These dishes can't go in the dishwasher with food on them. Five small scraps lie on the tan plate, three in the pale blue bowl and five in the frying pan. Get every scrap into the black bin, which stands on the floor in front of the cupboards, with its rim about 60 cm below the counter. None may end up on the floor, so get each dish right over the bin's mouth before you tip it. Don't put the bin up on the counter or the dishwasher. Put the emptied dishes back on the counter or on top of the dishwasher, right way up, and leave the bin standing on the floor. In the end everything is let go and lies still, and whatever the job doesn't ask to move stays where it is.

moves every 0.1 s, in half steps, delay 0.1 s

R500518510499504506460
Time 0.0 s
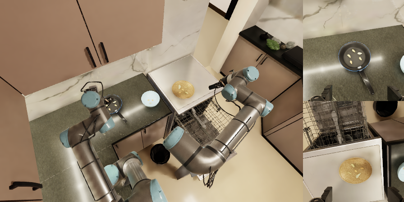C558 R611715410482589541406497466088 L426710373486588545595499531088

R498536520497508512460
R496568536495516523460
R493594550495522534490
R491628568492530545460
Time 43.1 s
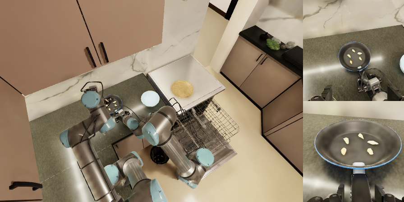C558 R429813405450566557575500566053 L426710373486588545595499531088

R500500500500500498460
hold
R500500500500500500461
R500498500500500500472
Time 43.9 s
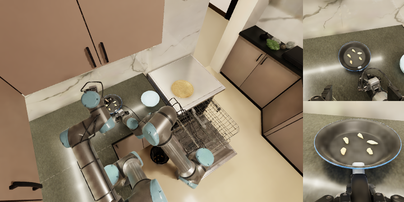C558 R429811405451566557575500566028 L426710373486588545595499531088

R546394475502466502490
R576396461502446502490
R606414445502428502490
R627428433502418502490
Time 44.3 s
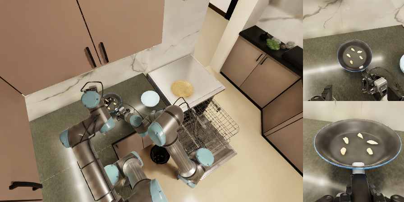C558 R432801403445565553569499572028 L426710373486588545595499531088

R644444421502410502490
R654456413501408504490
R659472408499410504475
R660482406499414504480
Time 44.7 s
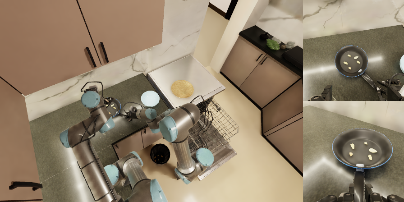C558 R450793394430566527535499594018 L426710373486588545595499531088

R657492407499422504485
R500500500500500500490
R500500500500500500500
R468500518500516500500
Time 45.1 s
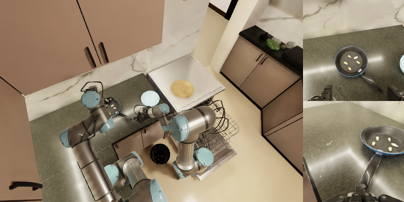C558 R467792385425566505506500600000 L426710373486588545595499531088

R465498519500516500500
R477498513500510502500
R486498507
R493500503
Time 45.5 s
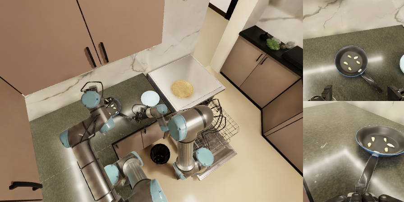C558 R463792387426566509512500599000 L426710373486588545595499531088

hold
hold
hold
hold
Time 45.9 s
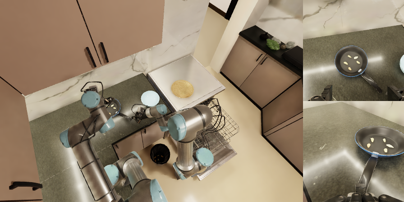C558 R463792387425566510513500599000 L426710373486588545595499531088

hold
hold
R486500507500506498540
R474500515500514498540
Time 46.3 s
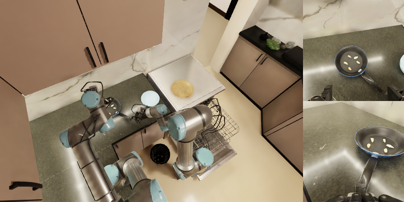C558 R462792387425566510513500599000 L426710373486588545595499531088

R447502529498526498540
R426502541498538498540
R396512557500552500539
R375520567500564500524
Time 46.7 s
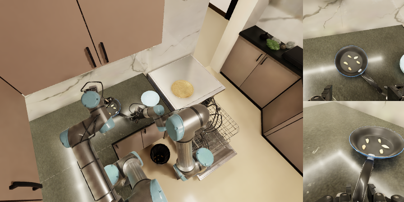C558 R457793390427567516522500598035 L426710373486588545595499531088

R370542570502564502512
R375560569503560505512
R393576559503544505500
R412586548503530505500
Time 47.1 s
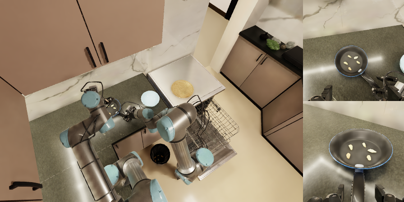C558 R444796397433567532543500590053 L426710373486588545595499531088

R433582537502518502500
R449576528500510502500
R463562521
R472550516
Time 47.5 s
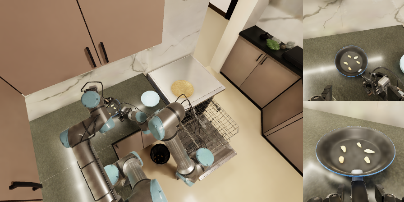C558 R434806403436565541554500584053 L426710373486588545595499531088

R481532510
R488520508
R493510505
R498504502
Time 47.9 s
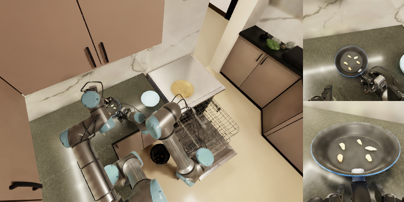C558 R431812405436565541555500584053 L426710373486588545595499531088

R498502502
hold
hold
R500500500500494498460
R500500500500490498460
